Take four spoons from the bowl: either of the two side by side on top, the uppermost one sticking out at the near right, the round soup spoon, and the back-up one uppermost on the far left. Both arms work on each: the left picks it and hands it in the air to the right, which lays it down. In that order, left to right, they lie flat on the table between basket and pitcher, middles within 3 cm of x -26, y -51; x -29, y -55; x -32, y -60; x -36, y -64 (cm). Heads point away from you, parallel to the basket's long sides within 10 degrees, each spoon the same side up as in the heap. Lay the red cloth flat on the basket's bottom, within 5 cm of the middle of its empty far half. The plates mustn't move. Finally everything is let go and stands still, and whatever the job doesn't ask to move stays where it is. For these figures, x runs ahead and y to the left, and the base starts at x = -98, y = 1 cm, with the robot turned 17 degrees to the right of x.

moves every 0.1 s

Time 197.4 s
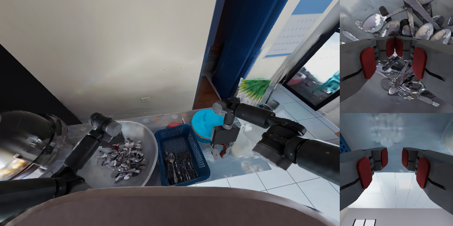C551 R583702318504595469599500513034e590580296 L406704334486599508597512522015e409615267 E500550

hold
hold
hold
hold
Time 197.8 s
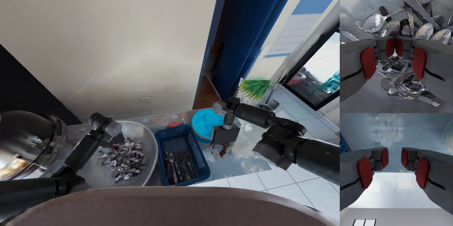C551 R583702318504595469599500513033e590580296 L406704334486599508597512522015e409615267 E500550

hold
hold
hold
hold
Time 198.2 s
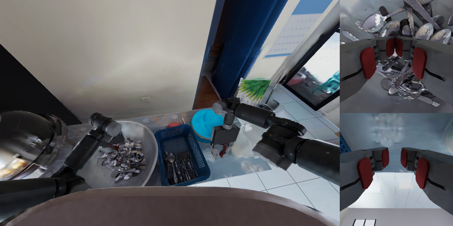C551 R583702318504595469599500513034e590580296 L406704334486599508597512522015e409615267 E500550

hold
hold
hold
hold
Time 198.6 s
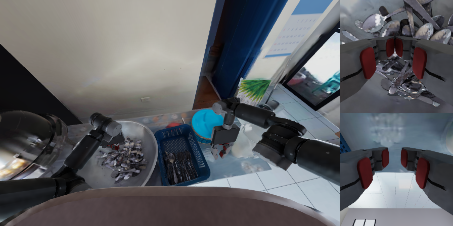C551 R583702318504595469599500513035e590580296 L406704334486599508597512522015e409615267 E500550

hold
hold
hold
hold
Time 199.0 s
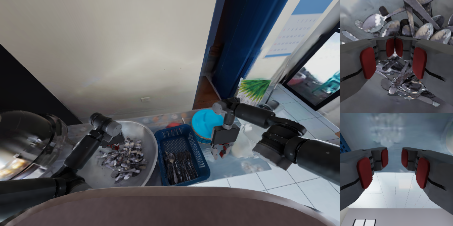C551 R583702318504595469599500513037e590580296 L406704334486599508597512522015e409615267 E500550

hold
hold
hold
hold
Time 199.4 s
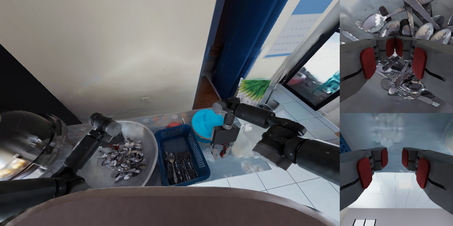C551 R583702318504595469599500513037e590580296 L406704334486599508597512522015e409615267 E500550

hold
hold
hold
hold
